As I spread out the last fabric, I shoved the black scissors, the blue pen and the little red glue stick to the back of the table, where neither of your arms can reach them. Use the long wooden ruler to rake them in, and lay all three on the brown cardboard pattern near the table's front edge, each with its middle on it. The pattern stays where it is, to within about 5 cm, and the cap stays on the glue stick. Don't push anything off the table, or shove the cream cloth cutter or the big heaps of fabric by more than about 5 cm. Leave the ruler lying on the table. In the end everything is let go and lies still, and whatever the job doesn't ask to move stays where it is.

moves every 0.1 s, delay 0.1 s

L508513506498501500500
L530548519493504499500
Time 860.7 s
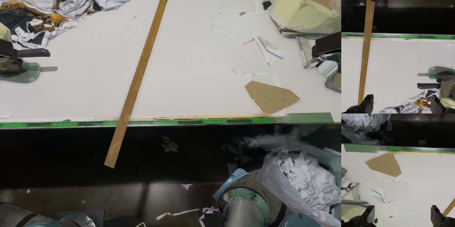C566 R585590326500587549400502496088 L407591322499587549400500498088

L562600531485508498500
L558594528486508498500
L580639523479511499500
L562610513484508500500
L577648496478511501500
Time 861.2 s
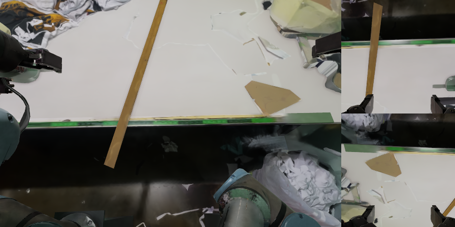C566 R585590326500587549400502496088 L422615329503593537400501505088

L558615491483508501500
L565645470478510503500
L547611471483507502500
L546628452480509504500
L531595460485506503500
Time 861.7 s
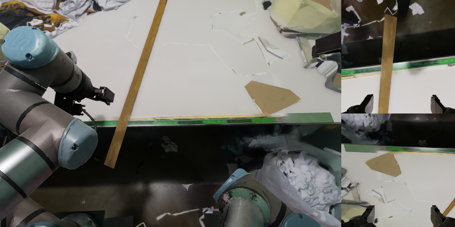C566 R585590326500587549400502496088 L441654326504598517401502514088

L526598449484507505500
L518580453487506504500
L512559464490504504500
L507537476494503502500
L503520486497501501500
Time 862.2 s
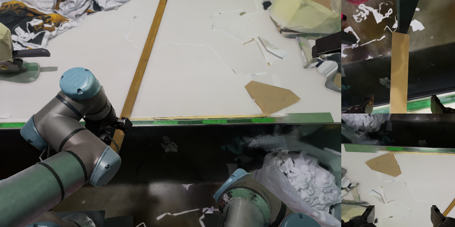C566 R585590326500587549400502496088 L449681313501600502402501520088

L501510493
L501505496
L501502498
hold
hold
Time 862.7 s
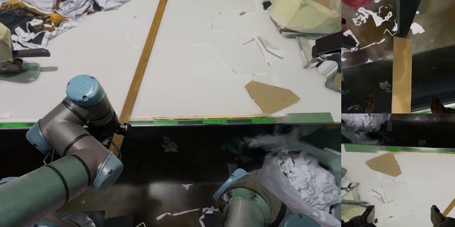C566 R585590326500587549400502496088 L450685311501600500402501521088

hold
hold
L499505500500500500472
L498511500500500500472
L498517499500500500472
L498518499
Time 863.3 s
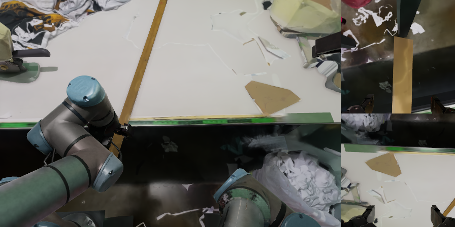C566 R585590326500587549400502496088 L450686310501600500402501521080

L498520499500500500487
L498522499
L498520499
L498519499
L499517500
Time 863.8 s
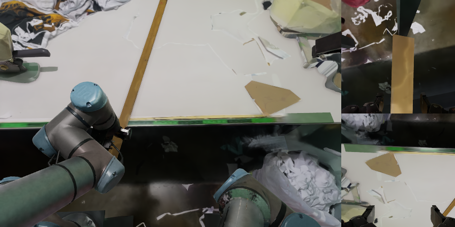C566 R585590326500587549400502496088 L449692310501600500402501521060

L499514500
L499511500
L499507500
L499504500
L500502500500500500460
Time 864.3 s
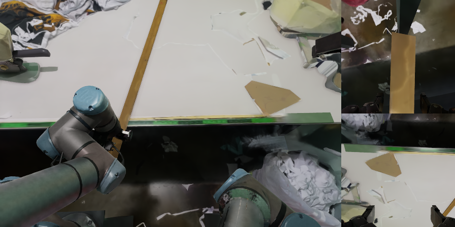C566 R585590326500587549400502496088 L449696310501600500402501521060

L500501500500500500460
L496496500499500501460
L493490500498500501490
L480479500497499501460
L469469501496499501462
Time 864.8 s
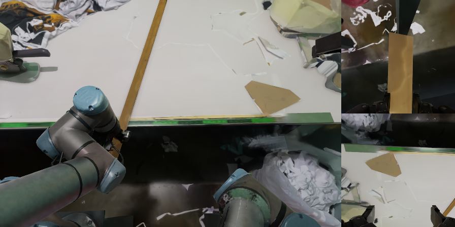C566 R585590326500587549400502496088 L448696310500600499402500521039

L456459501495498501462
L446452501494498501462
L442449500493498501490
L441448500493499501490
L447454499494499501490
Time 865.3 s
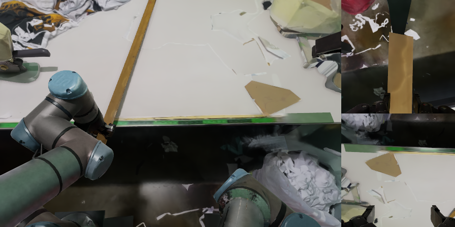C566 R585590326500587549400502496088 L435684310499600493402500519039

L454460499495499501490
L468472499497499500490
L480481500
L489489500
L495494501
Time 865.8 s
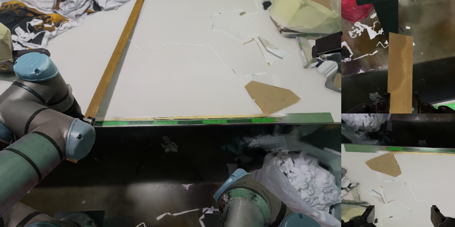C566 R585590326500587549400502496088 L423674310498599488402500518039

L498496501
L499497501
L499498501
hold
hold
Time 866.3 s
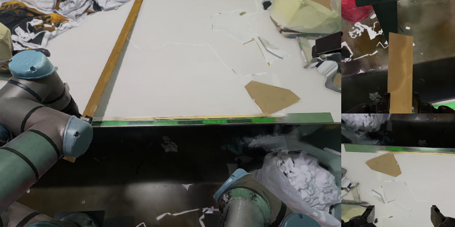C566 R585590326500587549400502496088 L422673310499599488402501518039

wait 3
L502500505
L506497521
L511495544501501500490
L516495572502502500490
L520498600503502499490
L522505623504502499490
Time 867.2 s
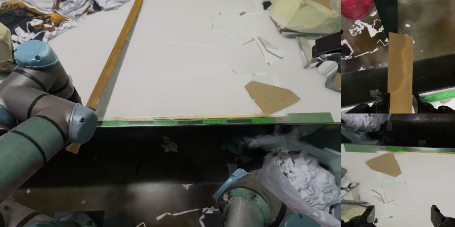C566 R585590326500587549400502496088 L424671319499599489402501518039

L517507601503502499490
L516517612504502499490
L513528619504502499490
L511540629504502499490
L508535603503502500490
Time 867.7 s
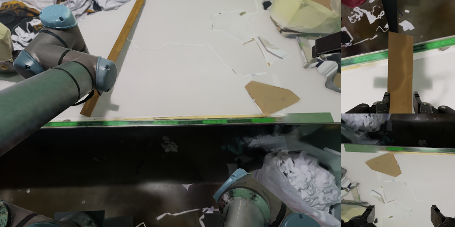C566 R585590326500587549400502496088 L430674353500600493402501521039

L505543600503502500490
L502546590503502500490
L500547582503502500490
L499541565
L498529544
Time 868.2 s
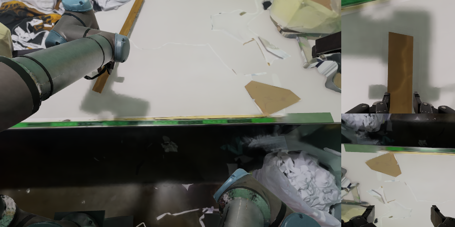C566 R585590326500587549400502496088 L431686383500600497403501523039

L499519525
L499511513
L499506506
L499504502
L499503501
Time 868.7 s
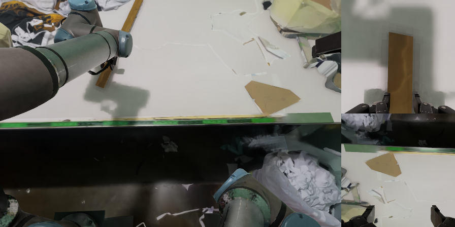C566 R585590326500587549400502496088 L431692392500600498403500523039

hold
hold
hold
hold
hold
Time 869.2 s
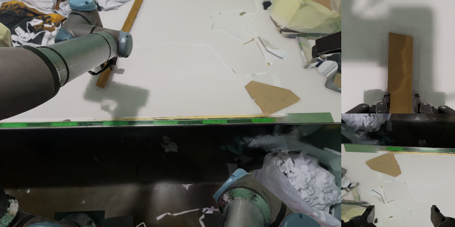C566 R585590326500587549400502496088 L431692392500600498403500523039

hold
L499502501
L498505502
L495507505501502500490
L492508508501503500490
L489507512501504499490
L487505515501505499490
L487503516501505499490
L487502517501506500490
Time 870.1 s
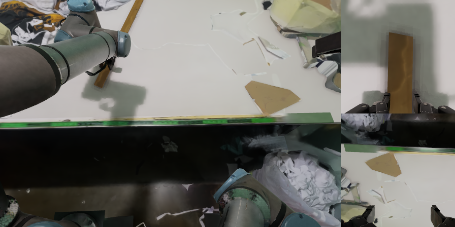C566 R585590326500587549400502496088 L428695395500600498404500526039

L486501518500506500490
L486500519500506500490
L487500516500505500490
L488500516500505500490
L488500517500505500490
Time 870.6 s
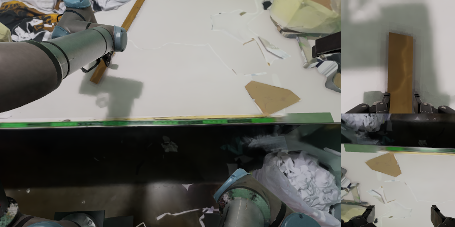C566 R585590326500587549400502496088 L424695400500600499405500532039

L487500518500506500490
L489500515500505500490
L489500516500505500490
L490500517500506500490
L489500519500506500490
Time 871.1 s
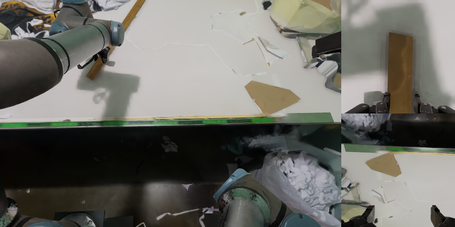C566 R585590326500587549400502496088 L420695405500600499407500537039

L492500516500505500490
L492500517500505500490
L492500518500506500490
L491500519500506500490
L491500521500507500490
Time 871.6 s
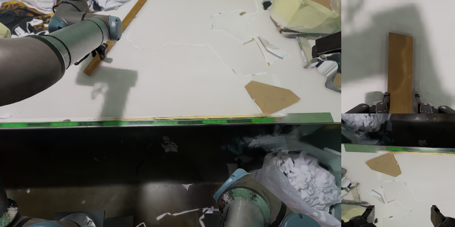C566 R585590326500587549400502496088 L417695410500600499409500542039

L491500522500507500490
L491500523500507500490
L493500518500505500490
L493499518500505500490
L494499519500505500490
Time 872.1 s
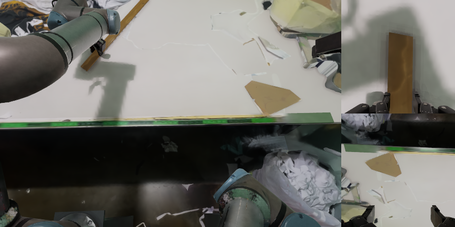C566 R585590326500587549400502496088 L415695416500600499412500548039

L493500520500506500490
L495500517500505500490
L495500518500505500490
L495500519500506500490
L495500520500506500490
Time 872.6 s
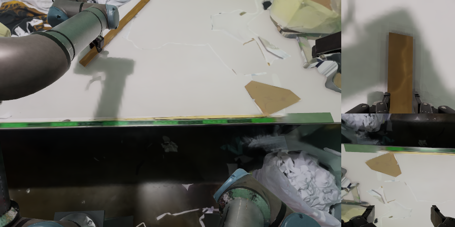C566 R585590326500587549400502496088 L413695422500600499415500553039

L495500522500507500490
L495500523500507500490
L496500522500507500490
L498500523500507500490
L499500523500507500490
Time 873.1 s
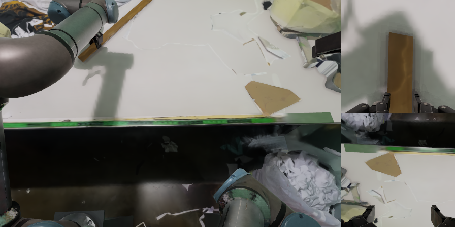C566 R585590326500587549400502496088 L411695428500600499419500559039

L500500522500507500490
L501500522500507500490
L502500523500507500490
L503500522500507500490
L504500523500507500490
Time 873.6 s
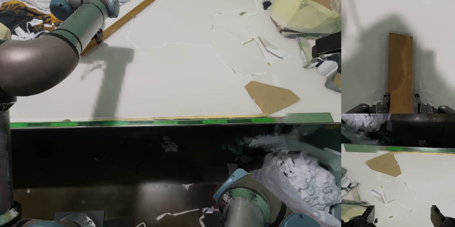C566 R585590326500587549400502496088 L411695435500600499424500564039

L505500523500507500490
L505500521500507500490
L506500521500508500490
L507500522500508500490
L506500519500507500490
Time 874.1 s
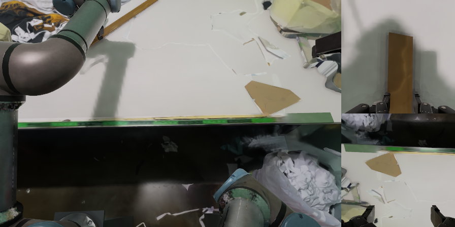C566 R585590326500587549400502496088 L412695441499600499428500570039

L507500518500508500490
L507500518500508500490
L507500517500509500490
L507500517500510500490
L506500515500511500490
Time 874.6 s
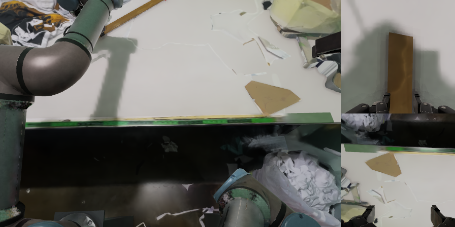C566 R585590326500587549400502496088 L414695447499600499434500575039

L506500514500511500490
L506501512500511500490
L506501511500511500490
L505501509500511500490
L505500507500511500490
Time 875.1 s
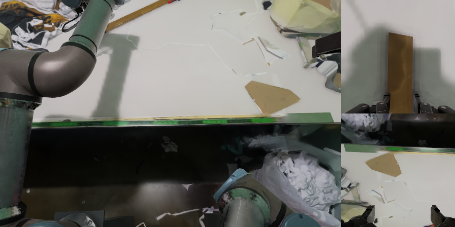C566 R585590326500587549400502496088 L415695451499600499443500582039

L503500505500511500490
L502500502500511500490
L499500499500511500490
L497500497500511500490
L495500495500511500490
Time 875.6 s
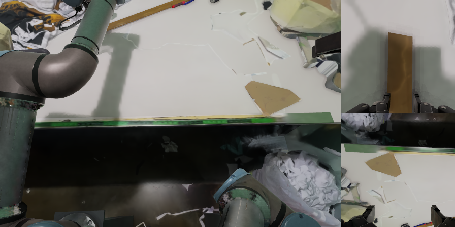C566 R585590326500587549400502496088 L415695453499600499453500588039

L493497494500510499490
L492496493500510499490
L492497492500510499490
L493497490500511500490
L493497489501511500490
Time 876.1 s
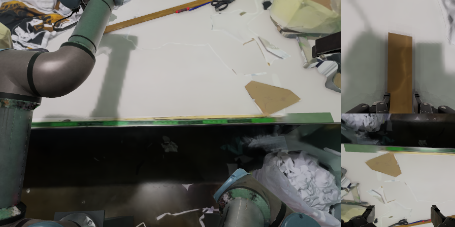C566 R585590326500587549400502496088 L413696451499600499463501593039

L493497487501511500490
L493497485501511500490
L493497483500511500490
L494497482500510500490
L495497481500510500490
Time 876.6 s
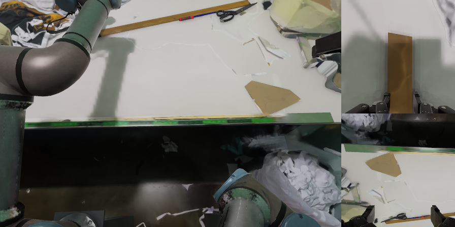C566 R585590326500587549400502496088 L411696446499600499473501596039

L496497480500510500490
L498497479500510500490
L499497479501510500490
L500497482501508500490
L500497483501508500490
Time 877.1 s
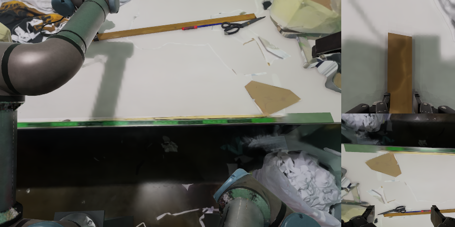C566 R585590326500587549400502496088 L410696440499600499483501599039

L501497485500507500490
L502497486500506500490
L502497489500505500490
L502497490500504500490
L502497490501504500490
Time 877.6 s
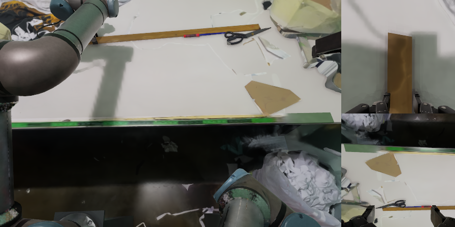C566 R585590326500587549400502496088 L410696436499600499490501599039

L502497490501504500490
L502497491501504500490
L502497491500503500490
L502497492500503500490
L502497493
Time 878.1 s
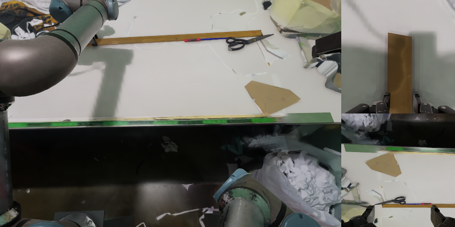C566 R585590326500587549400502496088 L410696433499600499494501600039

L502497494500503499490
L502497495
L502497496
L502497496
L501497496501502500490
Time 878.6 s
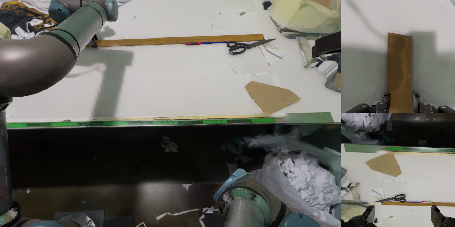C566 R585590326500587549400502496088 L410696431499600499496501600039

L501497498501500500490
L501497500501499500490
L501497502500497500490
L501498503500495500490
L501498504500494500490
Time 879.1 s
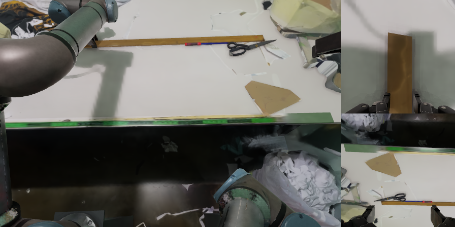C566 R585590326500587549400502496088 L410696430499600499496501600039

L501499504500494500490
L501501504500494500490
L501501504500494500490
L501501504500494500490
L501501503500496500490
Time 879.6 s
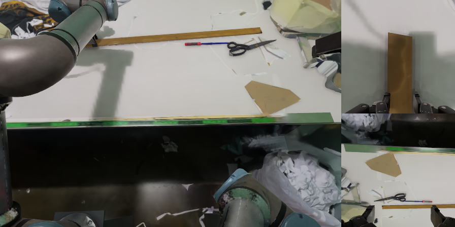C566 R585590326500587549400502496088 L410695432499600499489501599039

hold
hold
hold
hold
hold
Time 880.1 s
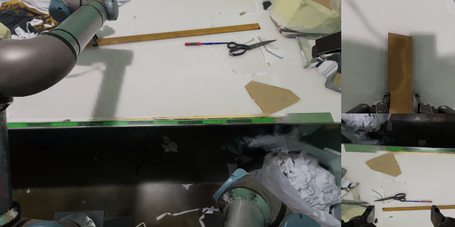C566 R585590326500587549400502496088 L411695432499600499487501599039

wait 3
L500500500500500500525
L500500500500500500525
L500500500500500500525
L500500500500500500525
L500500500500500500518
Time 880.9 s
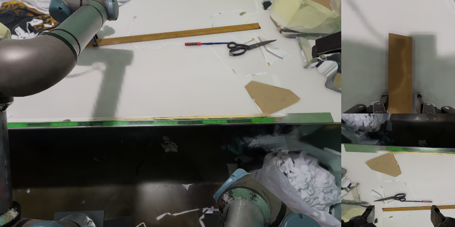C566 R585590326500587549400502496088 L411695432499600499486501599052

hold
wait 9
L500491500
L500482500
L500461494500500500525
L500441488501500500525
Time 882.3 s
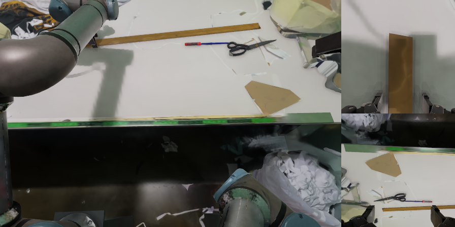C566 R585590326500587549400502496088 L411695432499600499486501599063

L498427478501500500525
L497422469501500500524
L495422461500500500510
L494423456
L494433458
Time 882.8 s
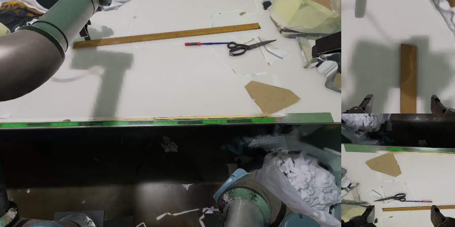C566 R585590326500587549400502496088 L410675425499600499486501599088

L494443462
L495460473
L497474482
L498485490
L499492494
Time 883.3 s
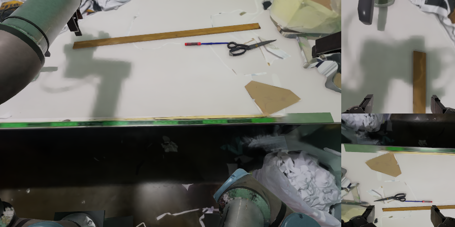C566 R585590326500587549400502496088 L409660416499600499486501599088

L499495497
L499497498
L499497499
hold
hold
